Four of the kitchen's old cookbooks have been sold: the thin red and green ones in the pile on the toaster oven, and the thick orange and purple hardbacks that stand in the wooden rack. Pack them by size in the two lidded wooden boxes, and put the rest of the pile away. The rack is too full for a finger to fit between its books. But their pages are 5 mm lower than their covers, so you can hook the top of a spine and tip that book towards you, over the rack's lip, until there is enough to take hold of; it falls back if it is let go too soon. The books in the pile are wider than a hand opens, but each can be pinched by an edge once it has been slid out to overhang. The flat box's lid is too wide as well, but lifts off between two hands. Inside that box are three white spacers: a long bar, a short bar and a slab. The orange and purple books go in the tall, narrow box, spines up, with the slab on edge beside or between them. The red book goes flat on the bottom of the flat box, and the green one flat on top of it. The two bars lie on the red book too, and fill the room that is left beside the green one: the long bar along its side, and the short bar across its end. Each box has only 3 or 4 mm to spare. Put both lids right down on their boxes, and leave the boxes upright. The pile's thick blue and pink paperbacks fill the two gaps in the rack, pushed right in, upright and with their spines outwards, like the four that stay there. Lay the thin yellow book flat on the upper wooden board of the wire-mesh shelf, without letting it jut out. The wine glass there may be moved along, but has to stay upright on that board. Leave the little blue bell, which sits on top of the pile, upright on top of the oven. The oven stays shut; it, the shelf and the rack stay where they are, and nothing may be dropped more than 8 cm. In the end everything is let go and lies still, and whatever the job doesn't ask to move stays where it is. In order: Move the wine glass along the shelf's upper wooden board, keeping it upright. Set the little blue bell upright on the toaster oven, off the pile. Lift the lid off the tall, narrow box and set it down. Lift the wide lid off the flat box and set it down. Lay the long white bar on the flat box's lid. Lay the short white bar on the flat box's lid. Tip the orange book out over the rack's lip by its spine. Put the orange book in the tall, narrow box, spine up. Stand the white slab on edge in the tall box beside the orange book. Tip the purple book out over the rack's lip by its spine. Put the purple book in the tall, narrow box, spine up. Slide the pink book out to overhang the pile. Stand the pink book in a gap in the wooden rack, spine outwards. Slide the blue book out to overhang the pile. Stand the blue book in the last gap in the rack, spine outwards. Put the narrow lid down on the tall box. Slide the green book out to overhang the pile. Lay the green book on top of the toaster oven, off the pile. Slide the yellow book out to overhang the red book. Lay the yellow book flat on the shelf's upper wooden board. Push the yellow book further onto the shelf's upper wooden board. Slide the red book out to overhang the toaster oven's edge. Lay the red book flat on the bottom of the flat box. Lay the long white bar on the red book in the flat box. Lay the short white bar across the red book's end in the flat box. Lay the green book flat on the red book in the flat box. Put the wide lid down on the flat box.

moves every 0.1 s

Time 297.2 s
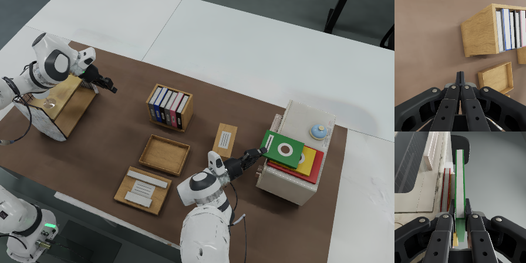C560 R555739368587500550500400499013e497662245 L403749446555584501575452454001e325664337

R505485515500503500490
R509487528499505500490
R515493540499507500490
R521501548498509500490
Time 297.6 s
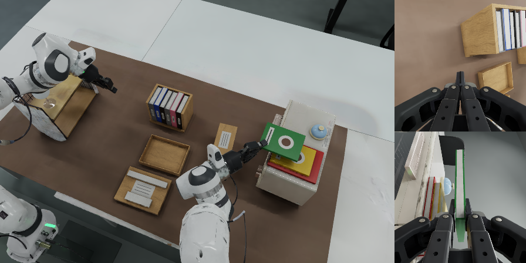C560 R555731373587497549498400497013e498662247 L403749446555584501575452454001e325664337

R522511543498509501490
R525519547497510502490
R527520550497510502490
R524517543498509501490
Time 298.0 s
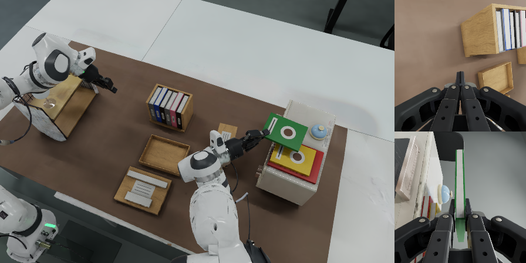C560 R559731384590497543498400497013e504663259 L403749446555584501575452454001e325664337

R525516546498509501490
R526516548498509501490
R523514541498508500490
R524514545498508500490
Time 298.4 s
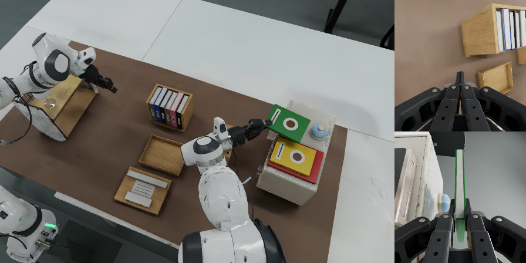C560 R563731394593498538498400497013e510666271 L403749446555584501575452454001e325664337

R523515547498509499490
R521515542498507499490
R519519539498507499490
R517524535498506499490
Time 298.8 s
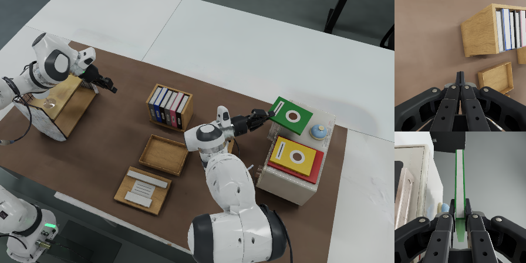C560 R566731403594498533499400497013e514670280 L403749446555584501575452454001e325664337

R514527526498505498490
R512530519498504498490
R510531513498503498490
R509529509498503498490
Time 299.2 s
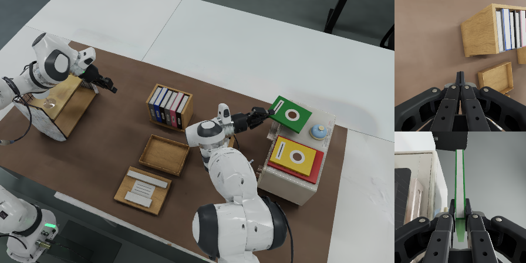C560 R567736407595498531499400498013e517674286 L403749446555584501575452454001e325664337

R509526507499502498490
R508522507
R509521506
R509522506
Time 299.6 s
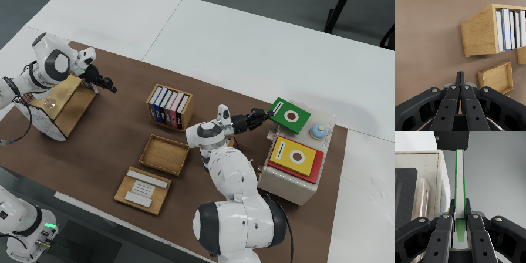C560 R567739408595499531499400500013e517675288 L403749446555584501575452454001e325664337

R509524506
R508524506
R508522506
R508519506
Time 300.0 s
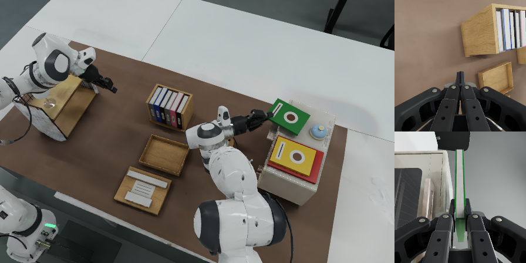C560 R567741408595499531499400500013e517676289 L403749446555584501575452454001e325664337

R508517505
R508515505
R507515505
R505514505
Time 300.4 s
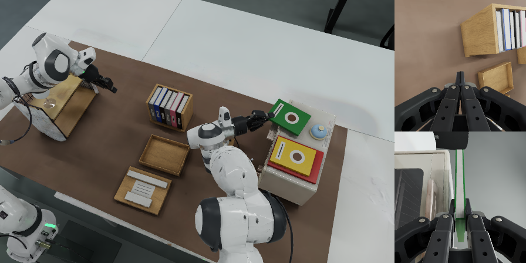C560 R569743409595497530497400499013e518678291 L403749446555584501575452454001e325664337

R503510503
R501504502
hold
R499497499
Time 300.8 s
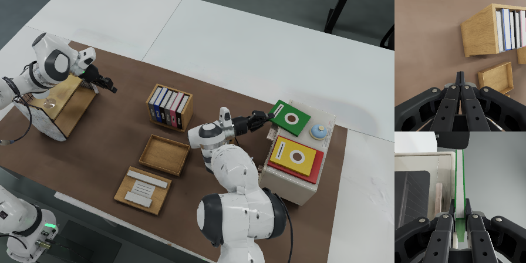C560 R570746410596497529497400499013e519680293 L403749446555584501575452454001e325664337

R499497498
R499498497
R499498497
R500498497
R500498497
R500498497
R500498497
R500498497
R500499497
R500500497
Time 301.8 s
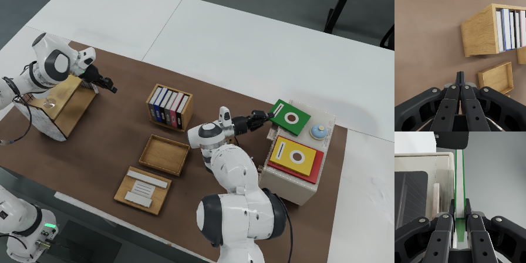C560 R570745410596496529497400498013e519679293 L403749446555584501575452454001e325664337

R500501498
R500501498
hold
R501502500499500501519
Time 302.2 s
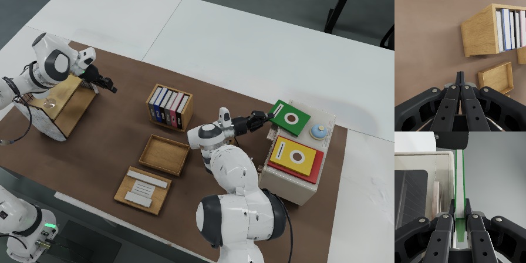C560 R569745409595496530496400499013e519679293 L403749446555584501575452454001e325664337

R501501500500501501519
R501501500500501501519
R501501500500501501510
R500503500
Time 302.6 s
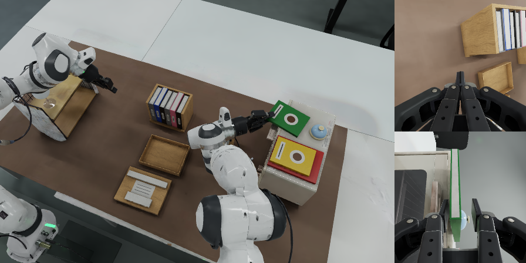C560 R569744409595496530497400499032e519679292 L403749446555584501575452454001e325664337

R500503501
R500503501
R500502502
R500502502
R500502502
R500502502
R500502502
R500502502
R500501502
R500501502
R500502502
R500502501
R500502501
R500502501
R500502501
